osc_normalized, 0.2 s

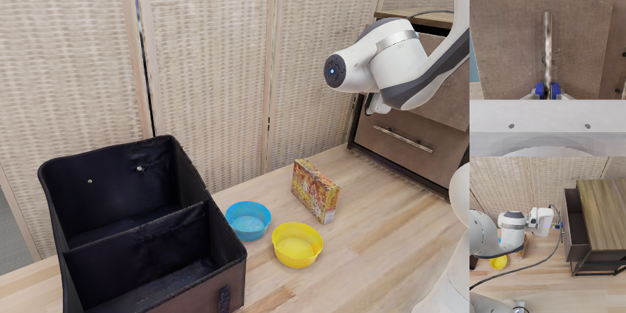R 392 -306 351, 1 -99 -17, 1 17 -99, 10. Camera -69 515 588, 73 -46 -51, -53 -85 1

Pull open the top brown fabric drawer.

[-0.007, 0.178, 0.000, 0.000, 0.000, 0.000, 1.00]
